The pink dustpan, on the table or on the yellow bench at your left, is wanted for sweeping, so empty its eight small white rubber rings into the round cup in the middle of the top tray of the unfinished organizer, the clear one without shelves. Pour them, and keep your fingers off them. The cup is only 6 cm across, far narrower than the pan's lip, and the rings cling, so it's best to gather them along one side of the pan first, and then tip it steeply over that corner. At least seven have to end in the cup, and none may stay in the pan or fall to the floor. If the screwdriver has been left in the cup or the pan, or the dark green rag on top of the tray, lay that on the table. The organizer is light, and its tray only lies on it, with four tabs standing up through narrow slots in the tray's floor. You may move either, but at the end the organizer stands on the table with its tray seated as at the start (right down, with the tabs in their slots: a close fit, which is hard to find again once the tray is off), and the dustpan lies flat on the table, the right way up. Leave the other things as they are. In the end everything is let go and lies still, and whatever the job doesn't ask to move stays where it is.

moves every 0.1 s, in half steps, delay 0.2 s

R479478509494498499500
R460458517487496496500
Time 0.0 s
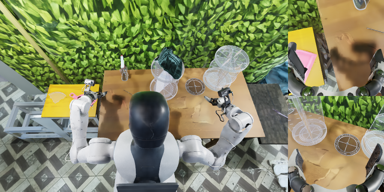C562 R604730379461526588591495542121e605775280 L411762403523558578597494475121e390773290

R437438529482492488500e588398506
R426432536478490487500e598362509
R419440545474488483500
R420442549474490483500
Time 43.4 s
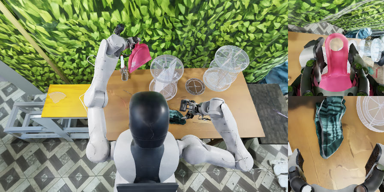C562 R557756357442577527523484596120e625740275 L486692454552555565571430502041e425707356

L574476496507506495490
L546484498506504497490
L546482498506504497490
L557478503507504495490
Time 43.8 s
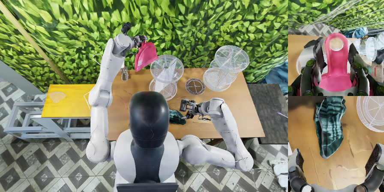C562 R557756357442577527523484596120e625740275 L498689454556551566569428497041e432706356

L574476498509506495490
L546484500506502497490
L544484500506502497490
L555478505512502496490
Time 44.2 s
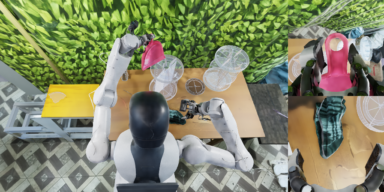C562 R557756357442577527523484596120e625740275 L509685454559545567567427491041e439704356

L573476500514504496490
L548484500508502497490
L545486502510500497490
L556480509516498498490
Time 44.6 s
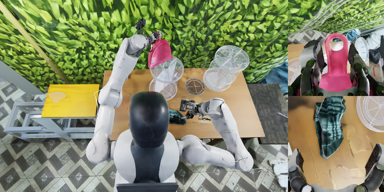C562 R557756357442577527523484596120e625740275 L520681455561539569566426484041e447702355

L573482506518500500490
L547486504510500499490
L544488500512500500490
L555480503522500501490
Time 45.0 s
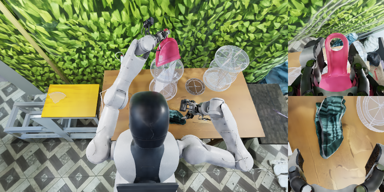C562 R557756357442577527523484596120e625740275 L532678456561531573565427476041e456700352

L570484497525504503490
L565484489525508505490
L562482480527510506490
L542488484519508504490
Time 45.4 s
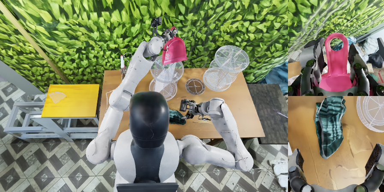C562 R557756357442577527523484596120e625740275 L544674456563519576564433464041e463698349

L541492476519512506490
L546490468527518506490
L547490457529522508490
L531498464523518507490
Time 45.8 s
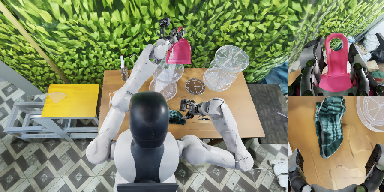C562 R557756357442577527523484596120e625740275 L554670450569509572562443447041e466699348

L521498475515512504490
L515500478513512504490
L511500478513512504490
L508502481510508503490
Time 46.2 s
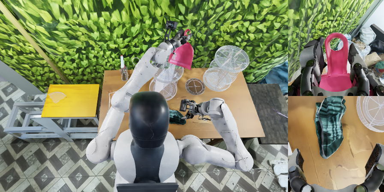C562 R557756357442577527523484596120e625740275 L562669443577501563557455431041e464704350

L506504485508506503490e481500509
L505502489506506503490e483494506
L499502494507504505490
L503498490506504501490
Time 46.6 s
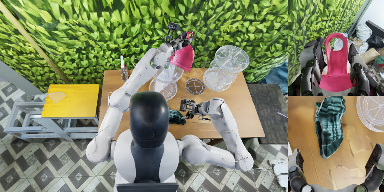C562 R557756357442577527523484596120e625740275 L564669438582498558552460425041e462706351

L503500490504504501490
L501502492504504501490
L499502494504504501490
L500504498
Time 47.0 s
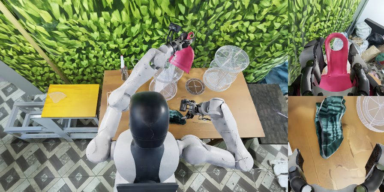C562 R557756357442577527523484596120e625740275 L565668436584497555550464421041e460706352

hold
hold
hold
hold
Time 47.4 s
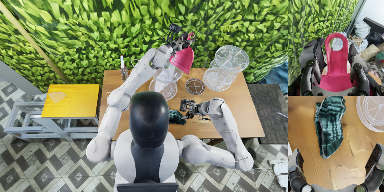C562 R557756357442577527523484596120e625740275 L565669435584496554549466420041e459707353

hold
L501502476511508505490
L505504447523518509490
L503510435526524511490
L501514435524524511490
L498516440525522507490
L498520442529522504490
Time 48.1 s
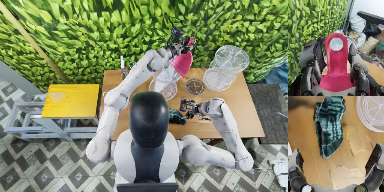C562 R557756357442577527523484596120e625740275 L566669424591494541539482410041e453711355

L492514455524518501490
L489504465520512497490
L486492472517508494490
L484488474515508492490
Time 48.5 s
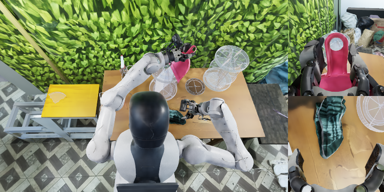C562 R557756357442577527523484596120e625740275 L565672413596490526526500403041e446715357

L480486485510504487490
L477488493506502483490
L475490495504500483490
L473488494504500483490
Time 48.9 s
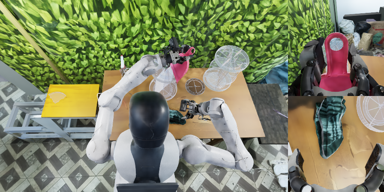C562 R557756357442577527523484596120e625740275 L562670408596480520522508403041e442719357

L475488491506500483490
L475490495506500483490
L473492496504500483490
L471494494504500483490
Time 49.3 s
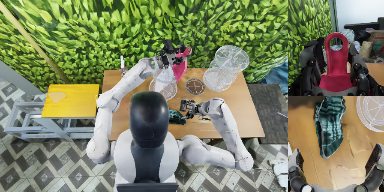C562 R557756357442577527523484596120e625740275 L557667406593468519523509403041e439725357

L469494492506500481490
L469494494506500481490
L467496494503500479490
L463496493505500477490
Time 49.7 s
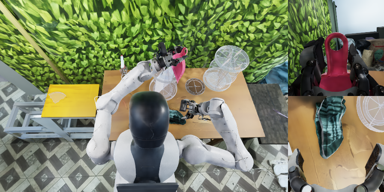C562 R557756357442577527523484596120e625740275 L551666405588456517524511403041e436731356

L463500493505500479490
L469500494504500481490
L475500493504500485490
L486500498501500492490
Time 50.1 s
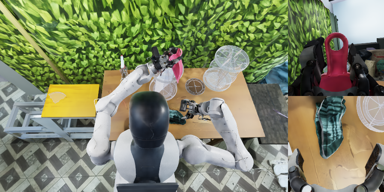C562 R557756357442577527523484596120e625740275 L544665403580442514525511404041e434737355

L486500500501500494490
L485498496501500492490
L486500498501500492490
L486500498503498492490
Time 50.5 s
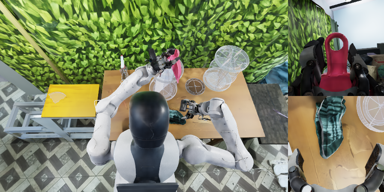C562 R557756357442577527523484596120e625740275 L540665402576437513526511404041e433740354

L486500498503498492490
L486500500501500492490
L488500502
L494500501
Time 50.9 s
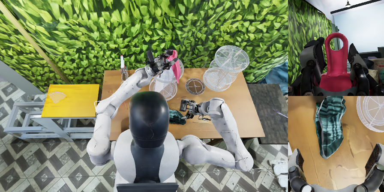C562 R557756357442577527523484596120e625740275 L538666401573432512527511404041e433742353

Le506508497
Le508508497
hold
hold
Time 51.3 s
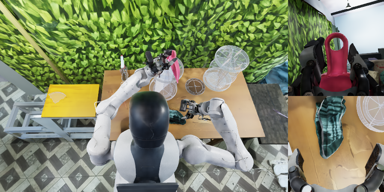C562 R557756357442577527523484596120e625740275 L537666401572432512527511404041e433744353

hold
L487482490499500506490
L471464482498498512490
L448474473496496519490
L439498464495496525490
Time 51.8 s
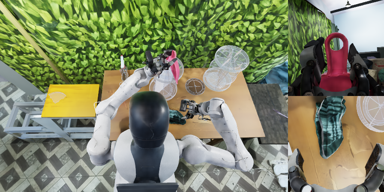C562 R557756357442577527523484596120e625740275 L536664400574434513526510404041e430744352

L452506474497496521490
L455518478495496521490
L450534474493498525490
L455528478494498519490e444506477
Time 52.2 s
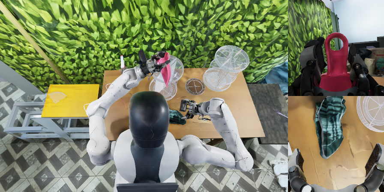C562 R557756357442577527523484596120e625740275 L526664394583448517527510404041e416742351

L461538483495496521490e452508474
L459552481493496523490
L460546485495496521490
L466552488493498521490
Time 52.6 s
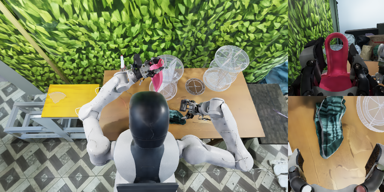C562 R557756357442577527523484596120e625740275 L518672389591463521526510404041e405742346

L468560488493498521490
L470566490493498523490
L475568491493498521490
L477568495493498521490
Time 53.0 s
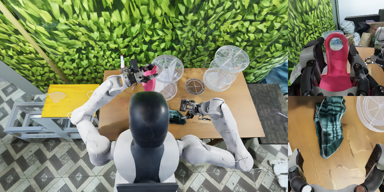C562 R557756357442577527523484596120e625740275 L511683386595479523526509404041e394742340

L479572495493500521490
L479572497492498519490e480512474
L482576498492498519490e483516476
L483574496494500519490
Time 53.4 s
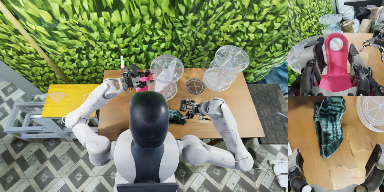C562 R557756357442577527523484596120e625740275 L507697385597495525525508403041e388741334

L484574498492498519490
L486576500492498519490
L486576500492498519490
L486576500492498519490
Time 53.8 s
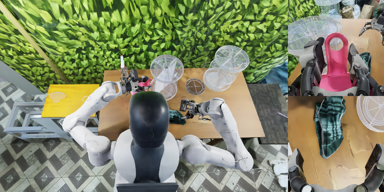C562 R557756357442577527523484596120e625740275 L504712384596509525525506403041e384743330

L488576498492500519490
L488576498492500519490
L486576500492498519490e499514490
L486576498493498521490e501516490
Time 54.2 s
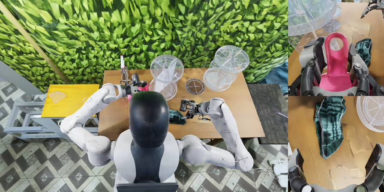C562 R557756357442577527523484596120e625740275 L502727384594523525524505403041e382743327

L488572498492500519490
L487572496492500519490
L484576498493498521490
L484574498493498521490
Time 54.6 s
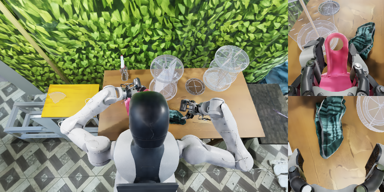C562 R557756357442577527523484596120e625740275 L499742383590538524524503403041e382745325

L484574498491498521490
L481576496491498523490
L481574496493498523490
L481570496493498521490
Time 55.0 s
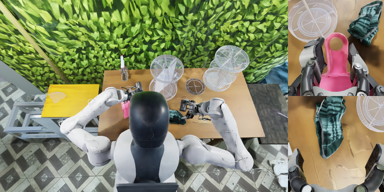C562 R557756357442577527523484596120e625740275 L496758382582553522525501403041e381745325

L481570496493498521490e510518501
L481572496493498521490e512520500
L485568494492498515490
L487560496494498513490
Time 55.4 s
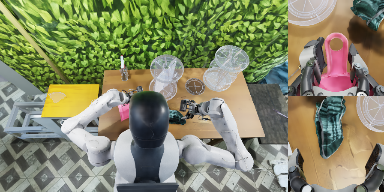C562 R557756357442577527523484596120e625740275 L492772381572566520526501403041e382747325

L490550497495498511490
L494540497497500508490
L494530499497500506490
L496524499
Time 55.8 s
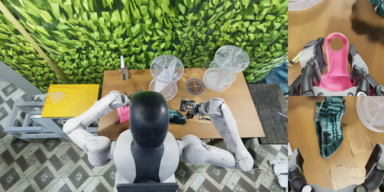C562 R557756357442577527523484596120e625740275 L490783380566573518526499404041e384749325

L498522500
L498520500500500502490
L498516500
L500514500
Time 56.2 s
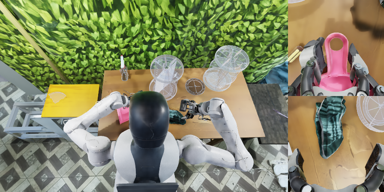C562 R557756357442577527523484596120e625740275 L490788380565574517527499404041e384750324

L500514498
L500514498498500502490
L498514500
L498508502
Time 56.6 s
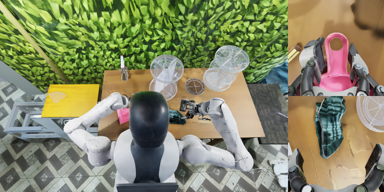C562 R557756357442577527523484596120e625740275 L490790380564575517527499404041e384751324

L498504502
hold
hold
L500502500500500500526
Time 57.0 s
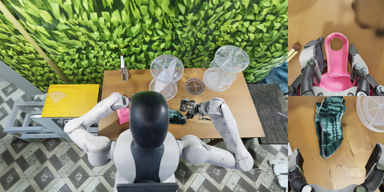C562 R557756357442577527523484596120e625740275 L489792380564575517527499404041e384751324

L500500500500500500526
L500500500500500500522
L500500500500500500505
hold
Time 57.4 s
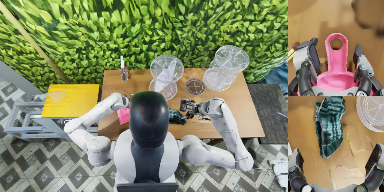C562 R557756357442577527523484596120e625740275 L489792380564575517527499404063e384751324

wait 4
L492484499
L485468496
L475446495
L469434494
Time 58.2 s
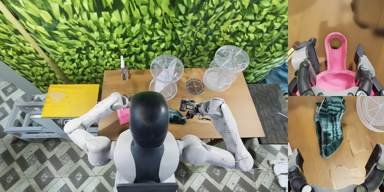C562 R557756357442577527523484596120e625740275 L489790379564575516526498404065e384750324

L469438498
L474448499
L486470500
L494488501
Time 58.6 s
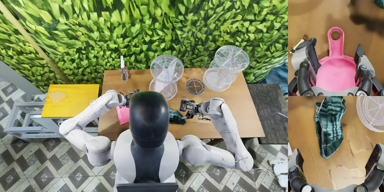C562 R557756357442577527523484596120e625740275 L483779378564575516526498404065e380745322

hold
hold
hold
hold
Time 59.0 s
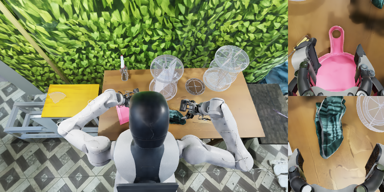C562 R557756357442577527523484596120e625740275 L482776378564575516527499404065e379744322

hold
hold
hold
hold
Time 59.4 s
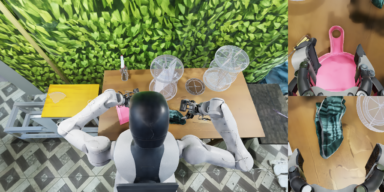C562 R557756357442577527523484596120e625740275 L482776378564575516526499404065e379744322

hold
hold
hold
hold
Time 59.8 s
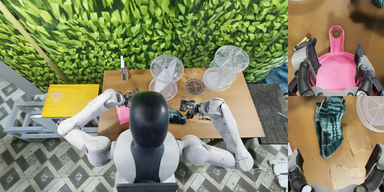C562 R557756357442577527523484596120e625740275 L482776378564575516526499404065e379743322

hold
hold
hold
hold
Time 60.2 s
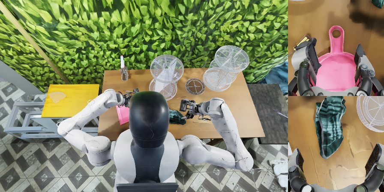C562 R557756357442577527523484596120e625740275 L482776378564575516526499404065e379743322

done
